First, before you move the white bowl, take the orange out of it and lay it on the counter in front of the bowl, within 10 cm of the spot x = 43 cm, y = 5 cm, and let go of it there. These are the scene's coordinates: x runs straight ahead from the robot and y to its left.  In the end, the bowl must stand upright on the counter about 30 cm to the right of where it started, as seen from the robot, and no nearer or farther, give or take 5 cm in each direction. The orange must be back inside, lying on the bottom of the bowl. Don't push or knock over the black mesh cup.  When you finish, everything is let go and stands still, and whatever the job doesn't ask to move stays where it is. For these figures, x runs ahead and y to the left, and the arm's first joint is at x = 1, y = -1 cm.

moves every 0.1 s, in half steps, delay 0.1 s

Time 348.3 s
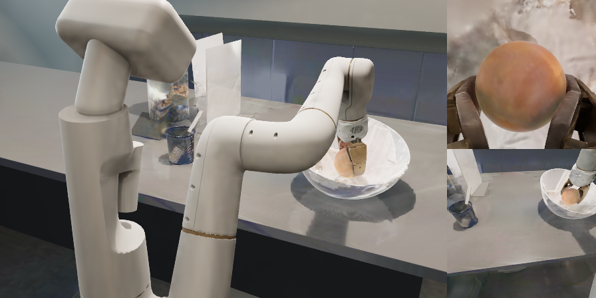C524 R588647543515598514514512402079e511595465

R500506500e489492502
R500504500e488492504
R496500505
R495502509
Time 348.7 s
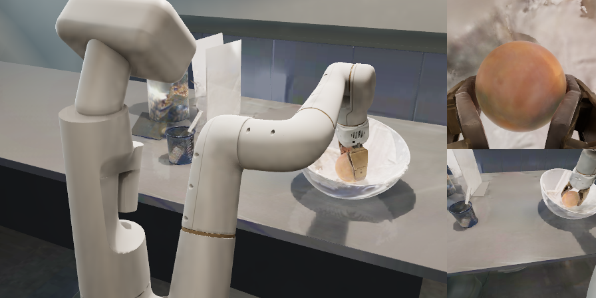C524 R589649542515598514514512402079e510594465

R496502505
R496500505
R494498504
R494498504
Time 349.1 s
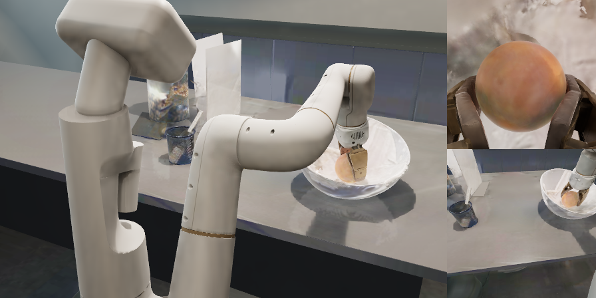C524 R589650542515598514514512402079e510594465

R496498505
R496498505
R496498505
R497498503
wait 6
R500498500500500500524
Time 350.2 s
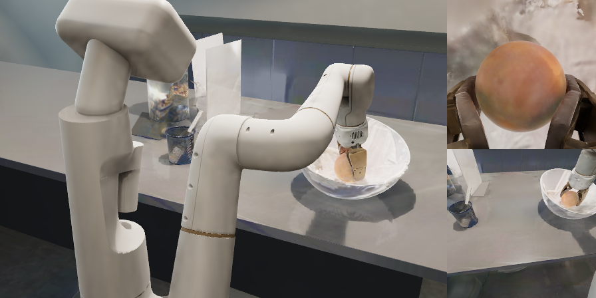C524 R588649542515598515514513402079e510594465

R500498500500500500524
R497472497501500498520
R493446489
R491414484
